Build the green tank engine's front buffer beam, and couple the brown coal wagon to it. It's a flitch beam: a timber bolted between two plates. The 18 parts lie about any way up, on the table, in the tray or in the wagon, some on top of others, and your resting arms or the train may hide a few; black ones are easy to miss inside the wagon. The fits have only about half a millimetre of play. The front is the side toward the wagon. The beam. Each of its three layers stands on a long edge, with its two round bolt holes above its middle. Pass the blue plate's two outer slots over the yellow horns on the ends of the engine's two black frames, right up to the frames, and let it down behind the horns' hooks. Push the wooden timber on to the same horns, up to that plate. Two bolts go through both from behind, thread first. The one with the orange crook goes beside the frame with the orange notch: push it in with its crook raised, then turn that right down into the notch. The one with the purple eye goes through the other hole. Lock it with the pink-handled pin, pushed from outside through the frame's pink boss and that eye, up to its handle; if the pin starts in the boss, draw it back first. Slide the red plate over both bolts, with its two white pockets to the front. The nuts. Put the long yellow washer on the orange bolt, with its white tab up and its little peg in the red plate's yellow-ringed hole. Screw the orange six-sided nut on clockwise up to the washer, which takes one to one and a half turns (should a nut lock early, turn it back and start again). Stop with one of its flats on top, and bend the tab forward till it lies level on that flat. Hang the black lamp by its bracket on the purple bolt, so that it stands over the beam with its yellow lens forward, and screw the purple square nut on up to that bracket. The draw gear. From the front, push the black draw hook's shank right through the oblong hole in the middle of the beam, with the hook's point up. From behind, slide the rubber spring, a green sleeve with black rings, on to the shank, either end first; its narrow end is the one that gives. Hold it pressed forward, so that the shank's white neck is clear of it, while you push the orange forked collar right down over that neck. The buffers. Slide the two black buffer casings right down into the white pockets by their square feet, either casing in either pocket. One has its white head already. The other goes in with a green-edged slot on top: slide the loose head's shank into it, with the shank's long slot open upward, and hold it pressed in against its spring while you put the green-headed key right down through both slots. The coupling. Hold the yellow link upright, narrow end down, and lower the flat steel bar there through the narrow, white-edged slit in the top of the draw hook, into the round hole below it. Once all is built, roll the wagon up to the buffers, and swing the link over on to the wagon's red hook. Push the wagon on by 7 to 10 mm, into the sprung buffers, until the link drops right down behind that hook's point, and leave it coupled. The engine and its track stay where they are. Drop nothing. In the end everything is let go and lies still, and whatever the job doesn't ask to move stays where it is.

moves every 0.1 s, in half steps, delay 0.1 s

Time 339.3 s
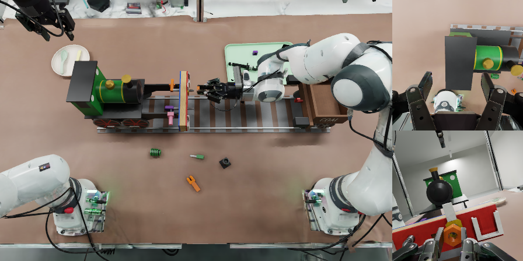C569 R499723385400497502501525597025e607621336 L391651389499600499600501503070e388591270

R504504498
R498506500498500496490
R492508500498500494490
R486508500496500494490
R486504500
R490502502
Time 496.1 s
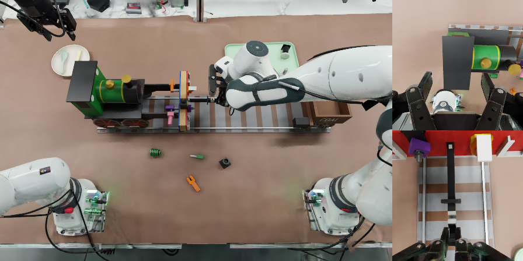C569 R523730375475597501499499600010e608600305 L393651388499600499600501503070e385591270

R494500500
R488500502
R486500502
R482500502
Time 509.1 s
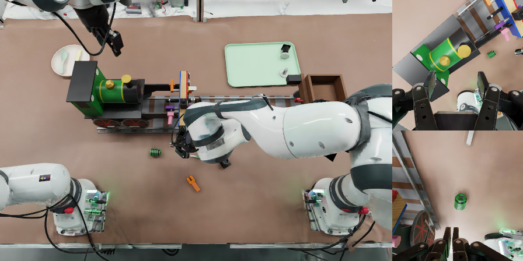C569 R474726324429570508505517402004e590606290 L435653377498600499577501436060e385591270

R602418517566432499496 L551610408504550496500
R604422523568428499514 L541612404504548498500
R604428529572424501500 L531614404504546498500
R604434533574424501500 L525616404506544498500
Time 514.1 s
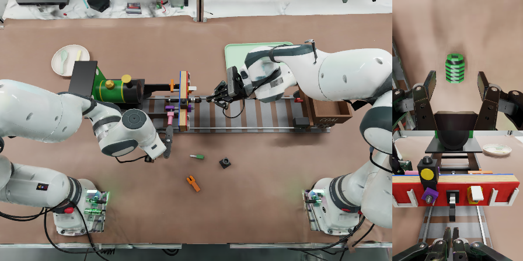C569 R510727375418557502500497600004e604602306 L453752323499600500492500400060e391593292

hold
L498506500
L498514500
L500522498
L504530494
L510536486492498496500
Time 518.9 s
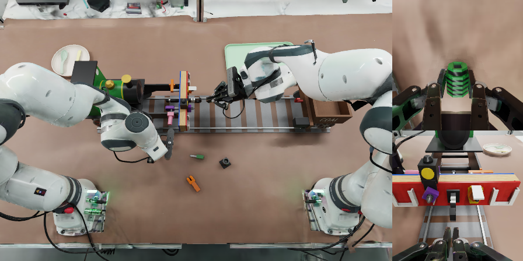C569 R510727375418557502500497600004e604602306 L453759323500600500493500400032e394597305

L490456500
L482458504
L480462506
L480466506
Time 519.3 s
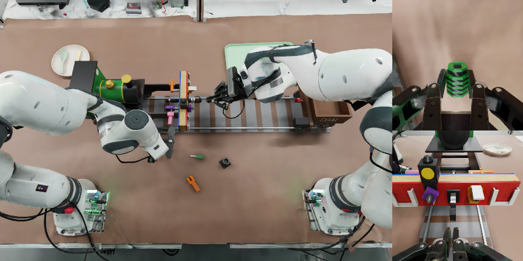C569 R510727375418557502500497600004e604602306 L455753322500600499494499400031e392595297

L484468506
L486468506
L488468506
L490468506
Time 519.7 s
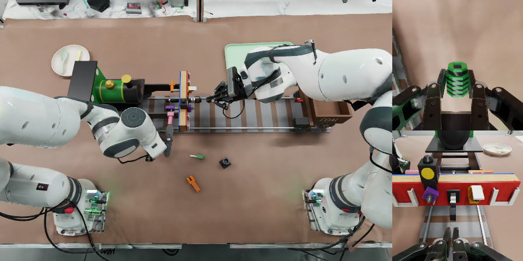C569 R510727375418557502500497600004e604602306 L453749323500600499494499400031e391592287

L492468502
L494476500
L494484500
L494492500
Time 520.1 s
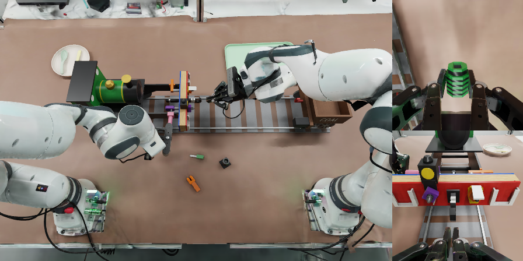C569 R510727375418557502500497600004e604602306 L453745323500600500494500400031e390592280

L492498500
L494500498
L494502498
L494500498
L494500498
L494500498
L496500498
L496500498
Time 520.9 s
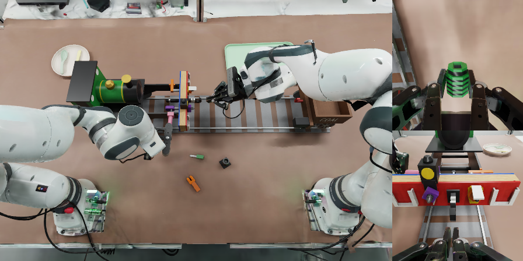C569 R510727375418557502500497600004e604602306 L453744323499600501493501400031e390591278

L496500500
L496500500
L496500500
L496500500
hold
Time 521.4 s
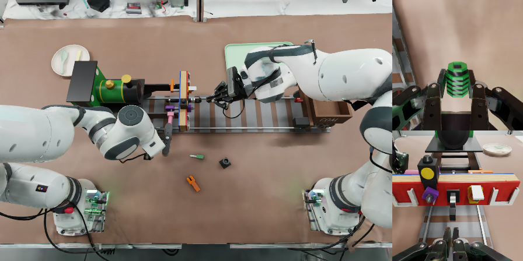C569 R510727375418557502500497600004e604602306 L453744323499600501493501400031e390591278

hold
hold
hold
hold
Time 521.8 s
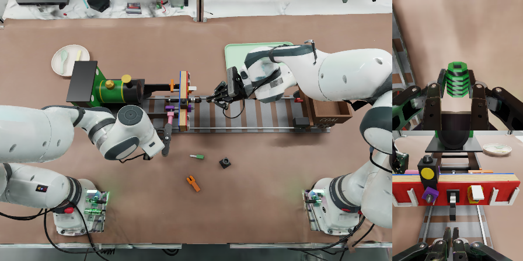C569 R510727375418557502500497600004e604602306 L452745323500600501492500400031e390591278

hold
hold
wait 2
R488502498496500500496 L500458514500498500490
R474504498494500502514 L502416528
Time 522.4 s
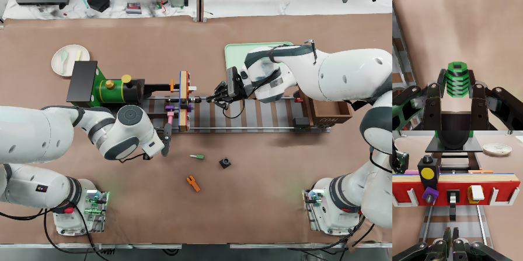C569 R510727375418557502500497600004e604602306 L452744323499600500492500400031e389591276

R468504498 L506378548
R462504500 L513352562506498498490
R460506506494500502493 L517350574506498498490
R460508508494502500486 L517360580504496498490
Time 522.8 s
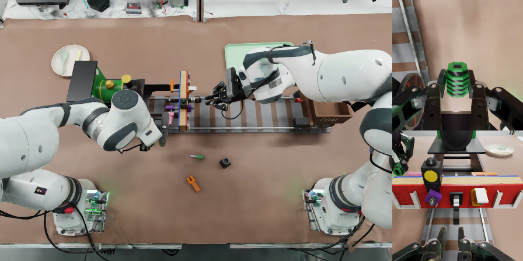C569 R508726373418557501499497600018e603602305 L451729330499600500493500400031e385592264

R466510510496502500486 L519388598500496498490
R472512510 L517414616
R478514512 L515458636496496500490
R482514512 L515494646494496500490
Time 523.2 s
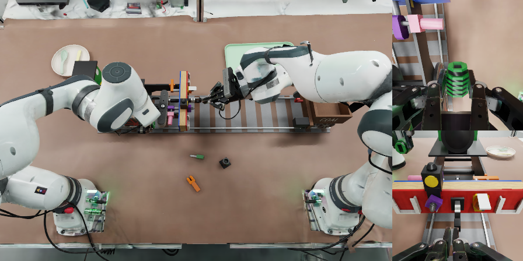C569 R506726373417556500498497600004e602603305 L454710341502600503495503400032e382593258

R484512512 L517534636490496500490
R484512512 L523560622488498500490
R484512512 L527576610490498498490
R484512512 L529582600492496498490
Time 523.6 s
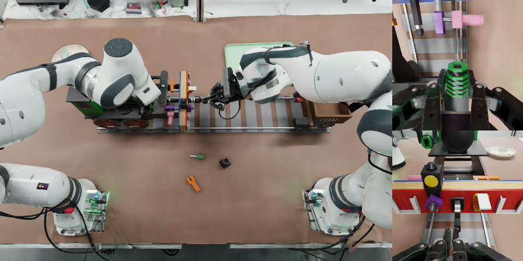C569 R506726373418557500498497600004e602603305 L453709356501600503496503400032e385591269

R484512512 L529582586494494496490
R486512512 L527578576496494496490
R488510510 L525576570498494496490
R490504506 L523576566498494498490
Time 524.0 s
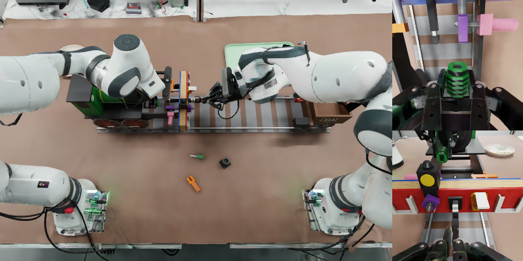C569 R505727374418557501499498600004e601604306 L455720367502600500496500400032e387592289

R488498502 L522558554498494498490
R488494500 L520542542498494498490
R488494498 L518528534
R488492498 L514520530
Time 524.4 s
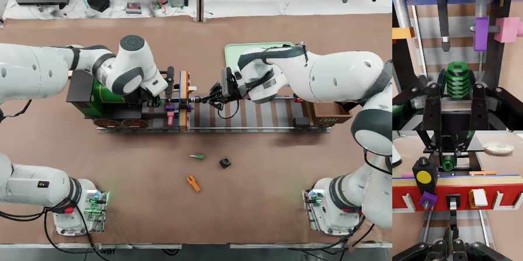C569 R505728375418558501500498600004e600604306 L457726371502600499496499400032e387594298

R488494498 L512516528
R488494498 L510516526
R488494498 L510518524
R488494498 L508518524
R488494498 L508518524
R488494498 L508518524
R488494498 L508518524
R488494498 L508518524
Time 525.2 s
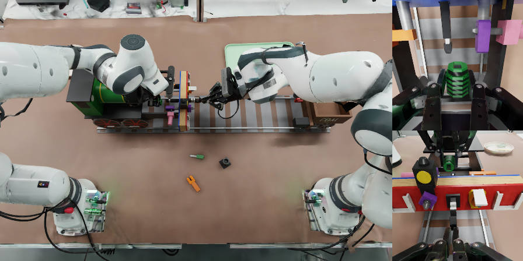C569 R505728375418558501500498600004e600604306 L457726371502600499497499400032e387594299

R488494498 L510518522
R488494498 L510516516
R488494498 L508514508
R488494498 L506508504
